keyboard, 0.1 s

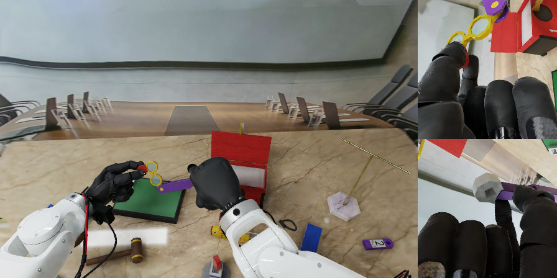R -32 543 403, -59 68 43, 12 60 -79, 11, tips 12 -133 184, 15 -152 181, -3 -130 114, 11 -124 105, 25 -126 96. L -169 540 439, 86 -45 25, 9 61 79, 4, tips -3 148 195, -8 151 181, -25 138 99, -4 131 97, 12 130 94. Camera 810, -1 71 70, 100 2 0

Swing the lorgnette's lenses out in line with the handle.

R> d4 f1 e1 j2 x11 L> r2 s1 q3 l2 x4
